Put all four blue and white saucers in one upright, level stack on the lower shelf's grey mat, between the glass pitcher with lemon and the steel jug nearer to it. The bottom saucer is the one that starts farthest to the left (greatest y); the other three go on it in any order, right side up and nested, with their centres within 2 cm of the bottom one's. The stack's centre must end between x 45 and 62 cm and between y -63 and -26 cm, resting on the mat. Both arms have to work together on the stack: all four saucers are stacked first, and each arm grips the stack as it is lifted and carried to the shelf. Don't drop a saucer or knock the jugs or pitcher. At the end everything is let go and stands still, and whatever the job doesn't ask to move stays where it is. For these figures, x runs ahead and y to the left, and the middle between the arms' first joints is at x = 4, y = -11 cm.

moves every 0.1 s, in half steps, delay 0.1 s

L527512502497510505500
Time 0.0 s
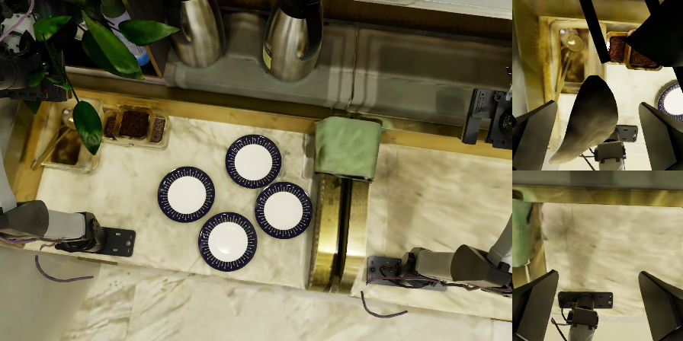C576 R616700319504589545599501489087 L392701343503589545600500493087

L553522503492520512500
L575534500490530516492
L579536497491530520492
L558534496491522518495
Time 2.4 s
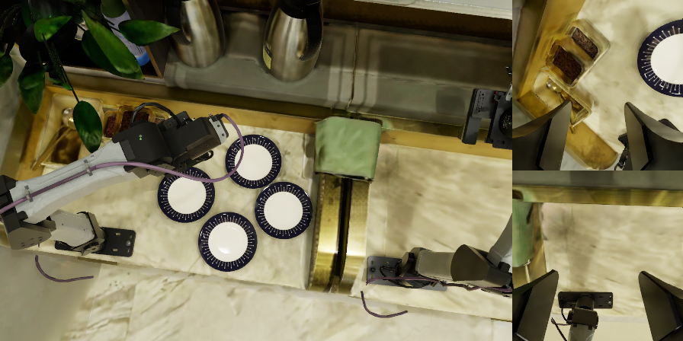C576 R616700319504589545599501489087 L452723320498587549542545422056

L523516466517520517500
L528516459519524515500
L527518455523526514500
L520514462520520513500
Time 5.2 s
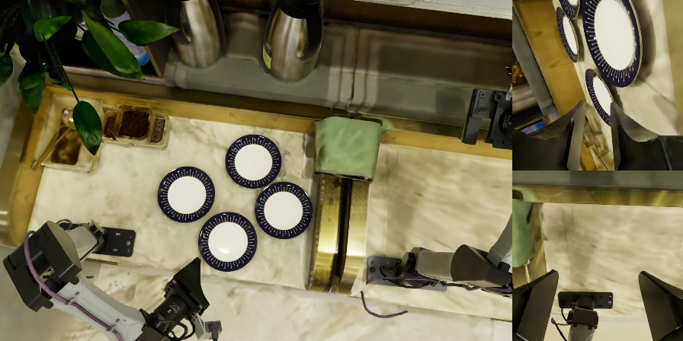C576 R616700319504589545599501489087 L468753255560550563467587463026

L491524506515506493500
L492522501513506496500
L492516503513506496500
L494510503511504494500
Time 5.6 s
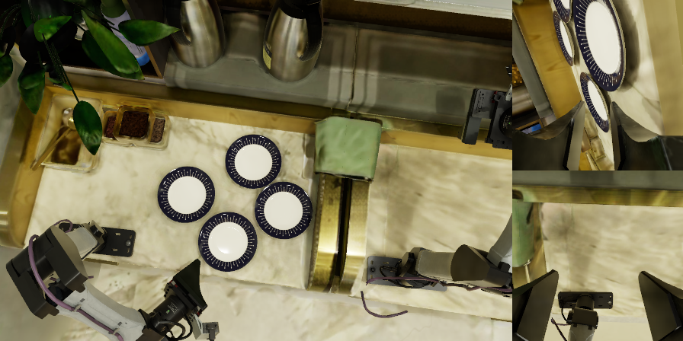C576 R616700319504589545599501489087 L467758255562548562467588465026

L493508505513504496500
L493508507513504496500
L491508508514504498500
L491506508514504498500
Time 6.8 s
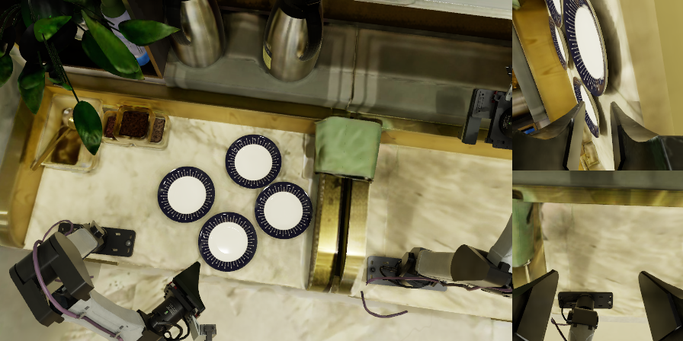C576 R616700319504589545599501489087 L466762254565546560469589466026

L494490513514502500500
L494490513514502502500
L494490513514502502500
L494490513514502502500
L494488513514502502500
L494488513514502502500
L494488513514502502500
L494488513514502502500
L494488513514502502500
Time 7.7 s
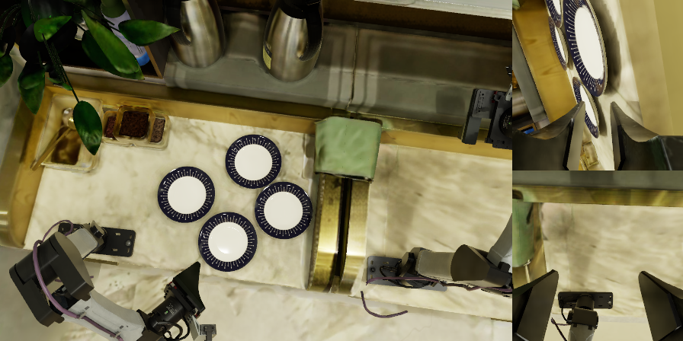C576 R616700319504589545599501489087 L466762254565546560469589466026

L494490511514502502500
L494492511512502502500
L493496509511500504500
L491498510509500505500
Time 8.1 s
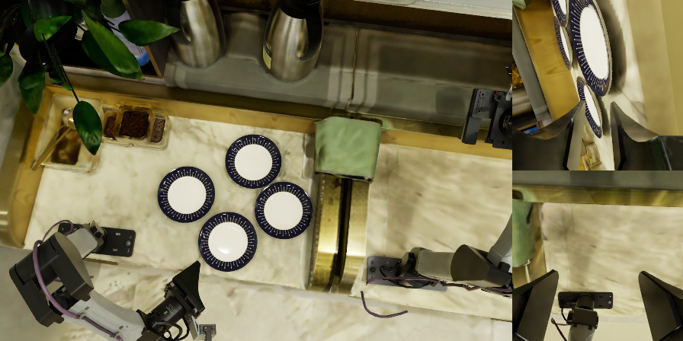C576 R616700319504589545599501489087 L466761254566543561471590468026

L493498507507500505500
L493496507507500503500
L495498505507500503500
L495498505507500503500
L497520507507500503500
L499542506505500503500
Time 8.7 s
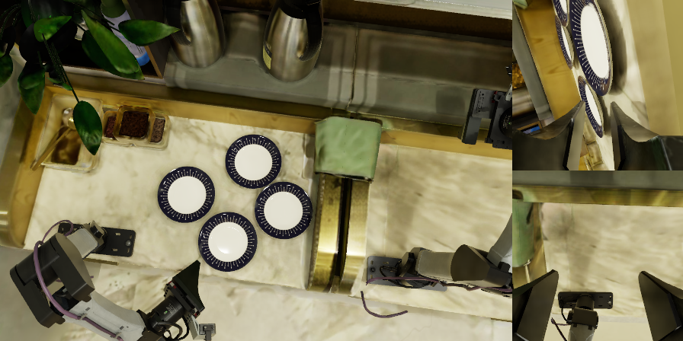C576 R616700319504589545599501489087 L466762254566543562470590470026

L501550506
L507548503
L512530502
L517518503
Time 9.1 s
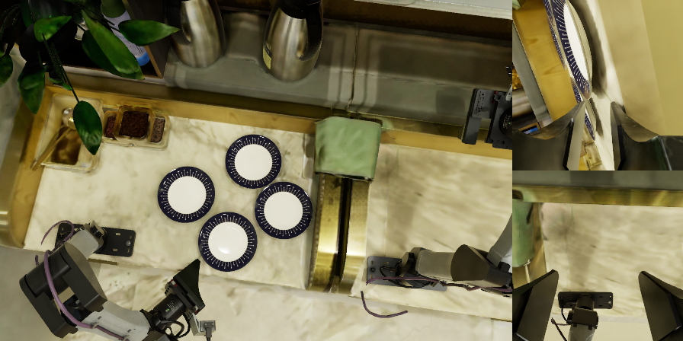C576 R616700319504589545599501489087 L465768256566542563468591473026

L522514510
L527516518
L530514521494498501500
L532514521492500503500
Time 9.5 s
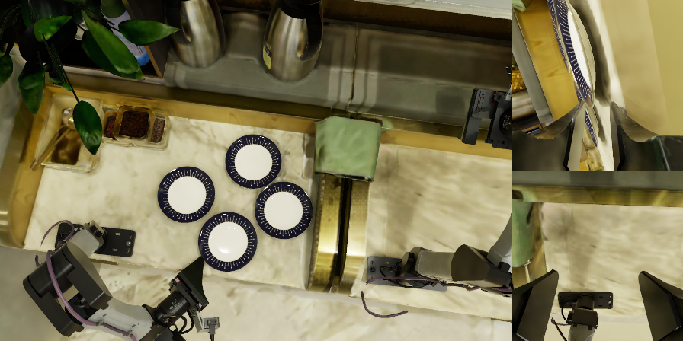C576 R616700319504589545599501489087 L468768258567539564470592476026

L531512515488500504500
L528510511486502502500
L522510500484502501500
L515510493482502501500
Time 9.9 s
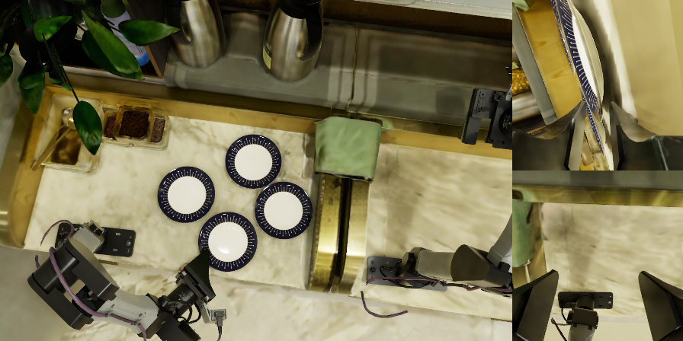C576 R616700319504589545599501489087 L471768262566537566469593479025

L512510490482502501475
L509510490482500501475
L509506492486500500488
L509502492488500500500
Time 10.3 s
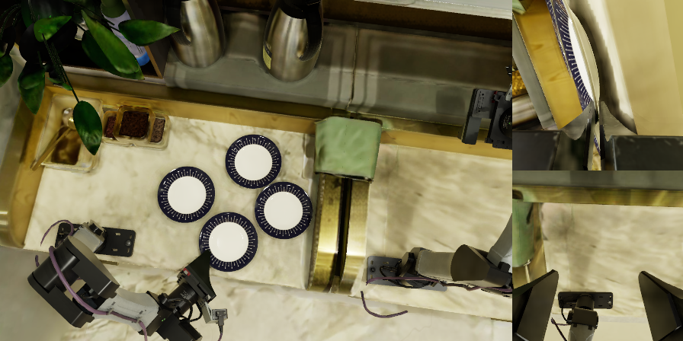C576 R616700319504589545599501489087 L472769262566539565468592477004

L509502492488500500500
L509502492488500498500
L509492492488500500496
L509482492488500498496
L506450497488498498496
L500420500489496498496
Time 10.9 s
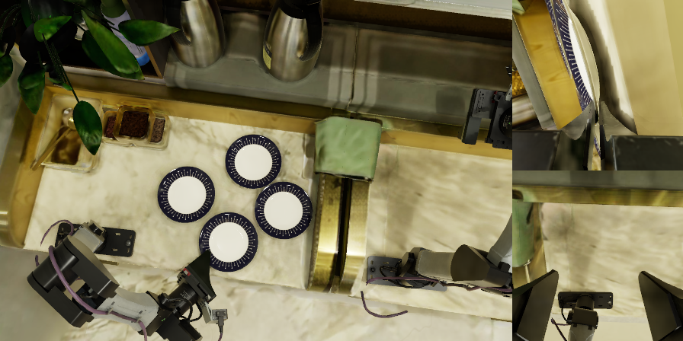C576 R616700319504589545599501489087 L472769262566540564468592476004

L490398516488482498496
L483392529484468501496
L466402550483458505496
L446416568484456511496
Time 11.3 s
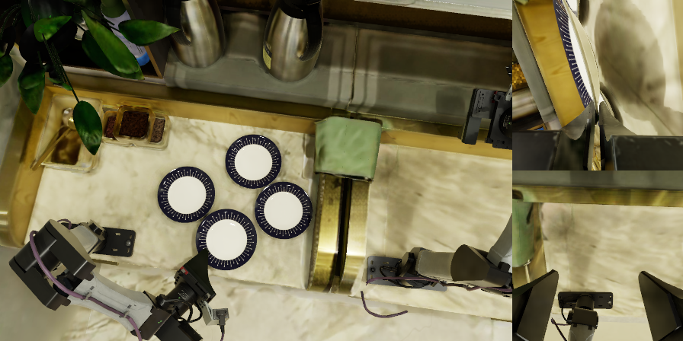C576 R616700319504589545599501489087 L472757263561545566470590467004

L432434580484456513496
L428444581482456513496
L447456558485466509496
L454466550485470507496
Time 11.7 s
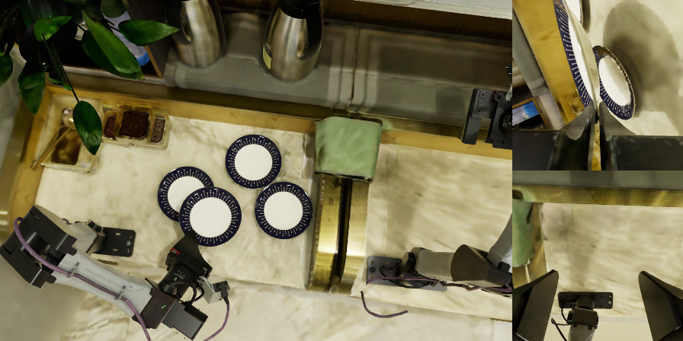C576 R616700319504589545599501489087 L463750275542553574473585454004

L459476545487472504496
L461478547486472502496
L469478536490480502496
L474490525492486501496
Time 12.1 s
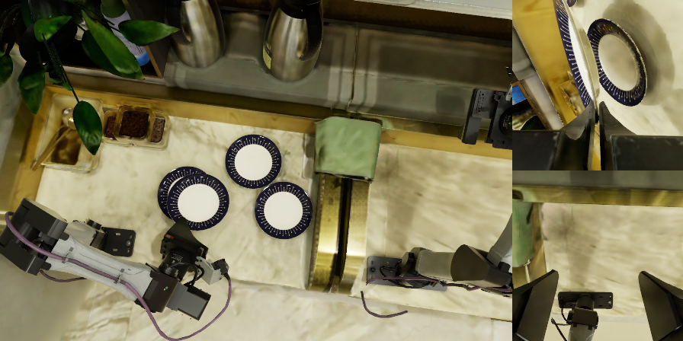C576 R616700319504589545599501489087 L458749282529558576477581446004

L475498520492490501496
L475504522494490501496
L479504520494490499496
L488502514493492497496
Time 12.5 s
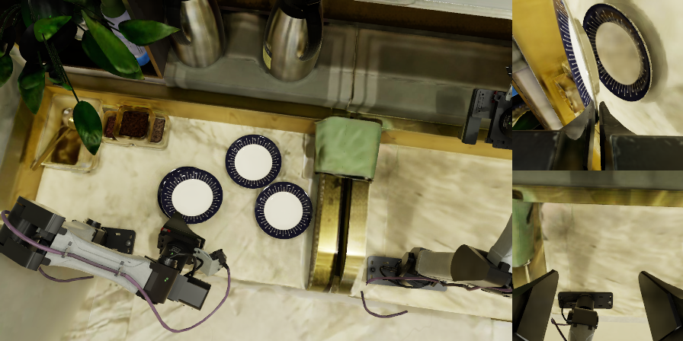C576 R616700319504589545599501489087 L455751285524561576477579443004

L494502511493492495496
L494502513493494493496
L494502513495494493496
L495500509495496495496
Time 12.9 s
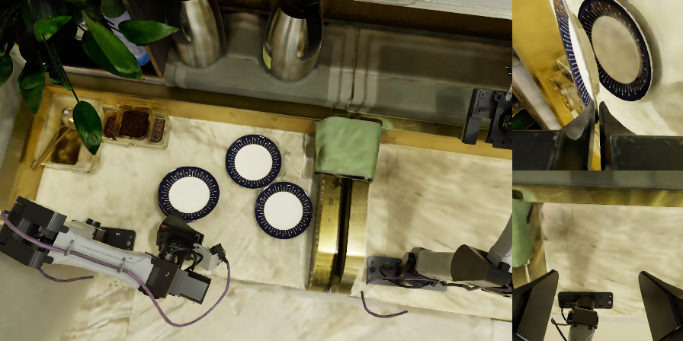C576 R616700319504589545599501489087 L453753287520562576479578442004

L501494506495498495496
L503490504497498494496
L503490504497498494496
L501488504497498494496
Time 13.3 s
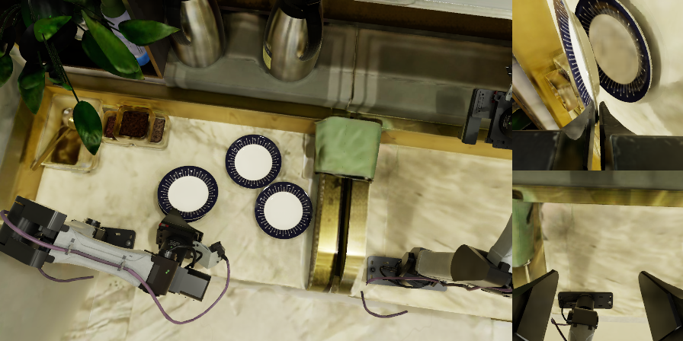C576 R616700319504589545599501489087 L453754287520562576480578441004

L501488504497498494496
L501488504497498494496
L501488504497498494496
L501488504497498494496
L502490502
L502492500
hold
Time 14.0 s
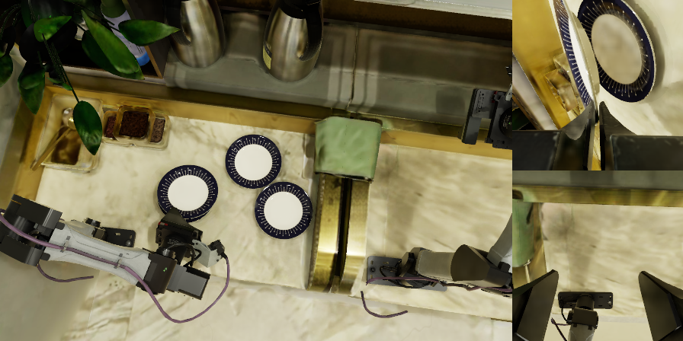C576 R616700319504589545599501489087 L453753288521563575482578440004

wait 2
L496510503
L491524506
L491532506
L494534503
L501534496488500500514
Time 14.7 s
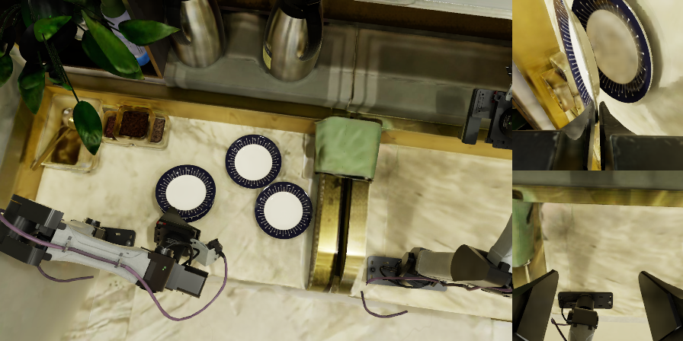C576 R616700319504589545599501489087 L451756289520563575481578440004

L503538493476500504512
L501542494467500510520
L500542490461502511510
L502540486459504511510
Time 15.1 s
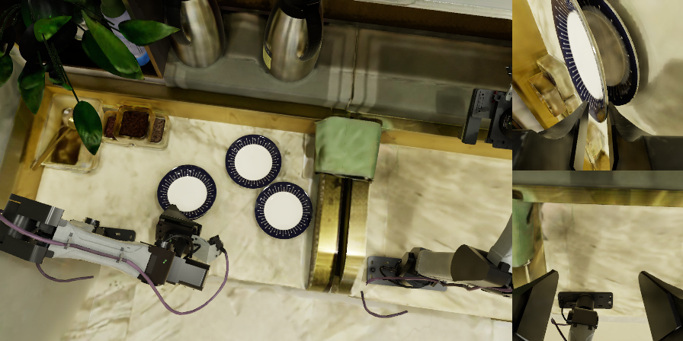C576 R616700319504589545599501489087 L451759289517570570481572433022

L503540483459506511505
L502530475469506507500
L498520466478506504500
L496508452486506500500
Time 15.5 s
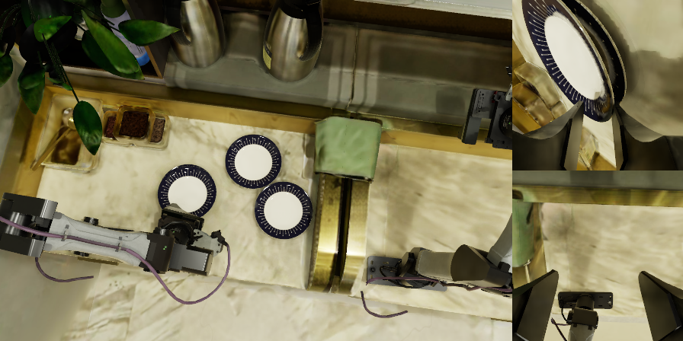C576 R616700319504589545599501489087 L450763289513580558479560423029

L491498445490504500500
L483484438498500500500
L479472437506496497500
L516466449511502492500
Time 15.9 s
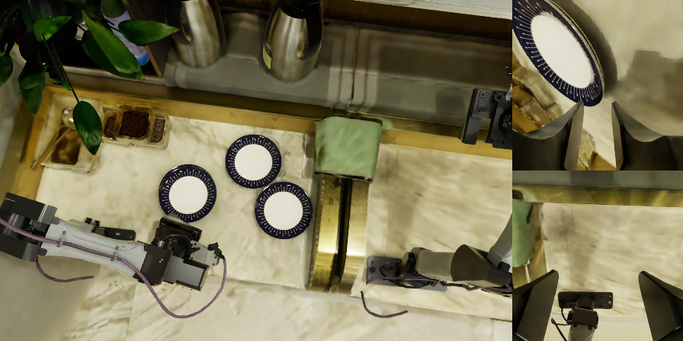C576 R616700319504589545599501489087 L450762281517581556475559423029

L543470468519508491500
L538482487517504495500
L552492493520510497500
L568494493521516494500
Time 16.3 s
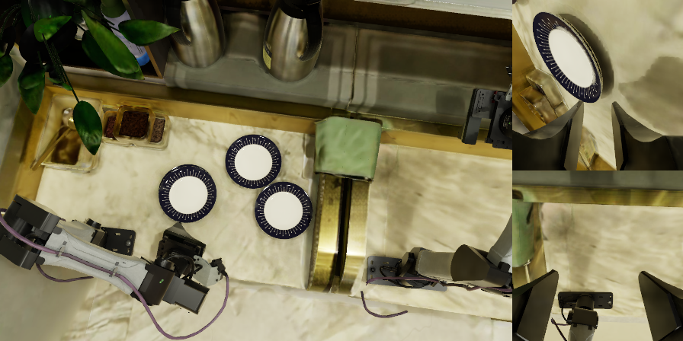C576 R616700319504589545599501489087 L455757276524576560475565428029

L575494489519520493500
L591496487518524489500
L601496485520528486500
L597498484518526487500
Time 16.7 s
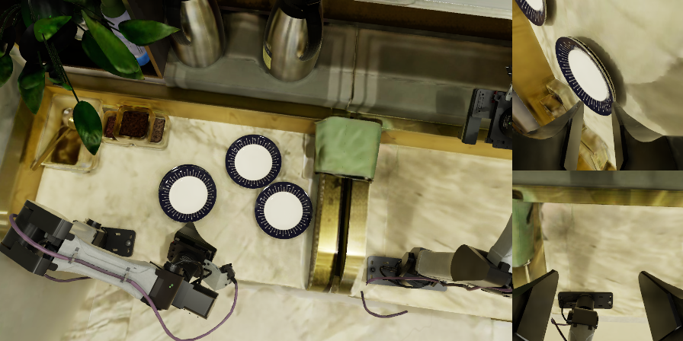C576 R616700319504589545599501489087 L464756277531570565471572437029

L603500485520528485500
L609500484520528485500
L603502485518526485500
L607504484517526483500
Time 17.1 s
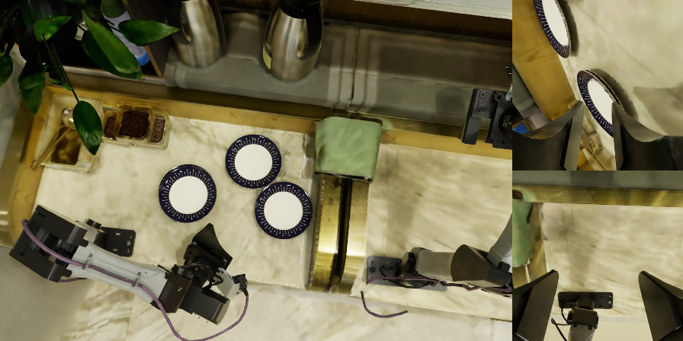C576 R616700319504589545599501489087 L475756276543562566466579448029

L606506488517524483500
L602508489517522483500
L580508491512518486500
L567512491510516486500
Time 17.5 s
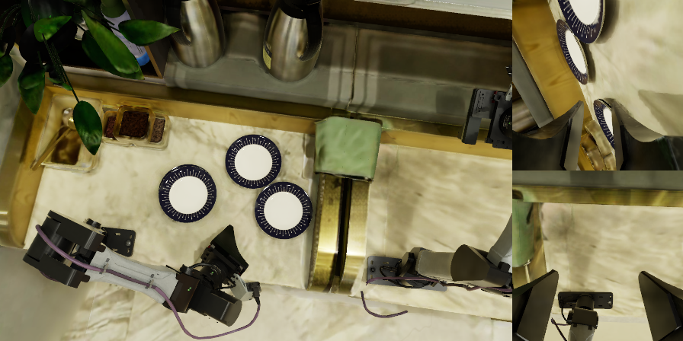C576 R616700319504589545599501489087 L487757275553554566464584460029

L558516492508514487500
L550526496509512490500
L540532497509510494500
L534530498507510493500
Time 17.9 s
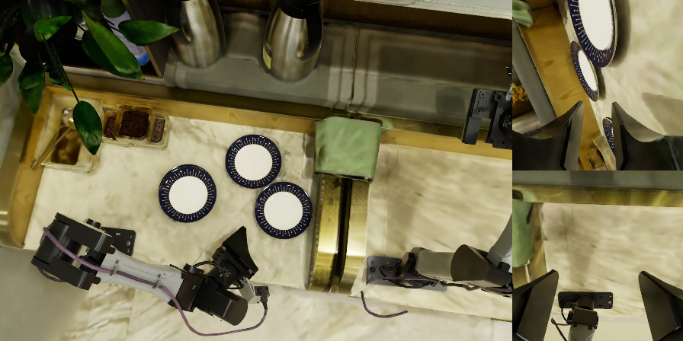C576 R616700319504589545599501489087 L494757274560548564466588466029

L530526497505508493500
L528526497505508493500
L530526497505508493500
L526528498503506493500
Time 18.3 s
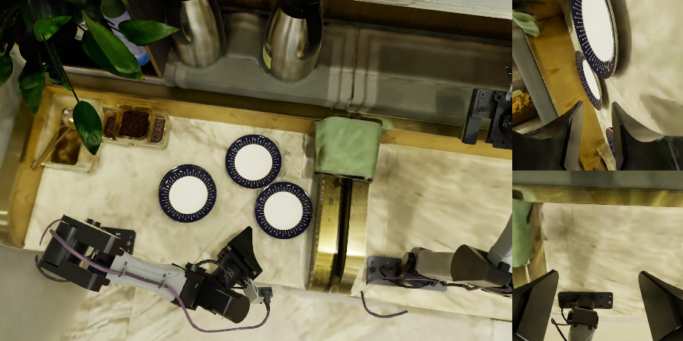C576 R616700319504589545599501489087 L498758274563545563466589470029

L520526497501504496500
L516522497
L512522496
L510522496
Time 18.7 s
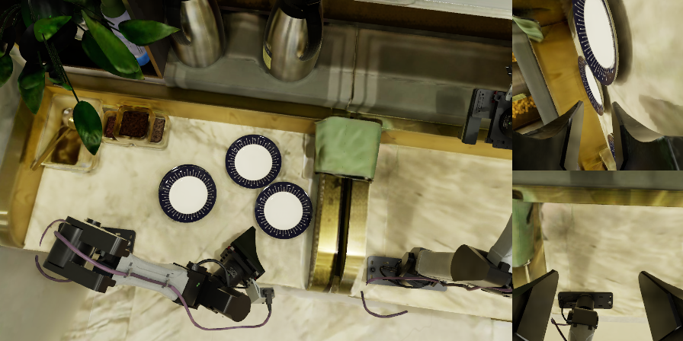C576 R616700319504589545599501489087 L499758275565543563467590472029

L508524497
L508524497
L508524497
L508524497
L508524497
L508524497
L506520497
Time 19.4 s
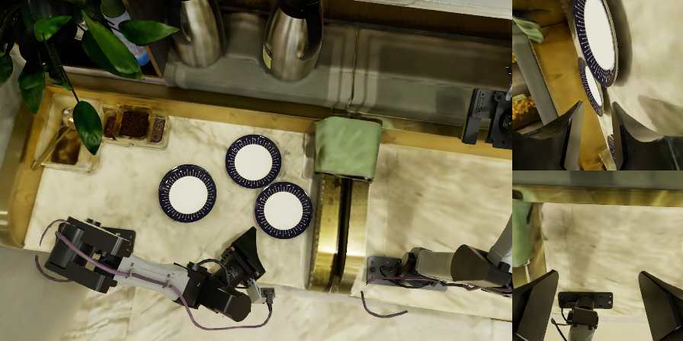C576 R616700319504589545599501489087 L500759274565543563467590472029

L504512497
L502504500
hold
hold
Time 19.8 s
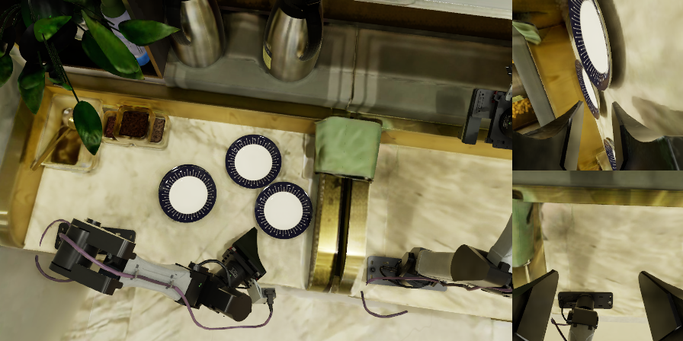C576 R616700319504589545599501489087 L500761274565543562468590472029

hold
hold
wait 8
L508526499
L514552500
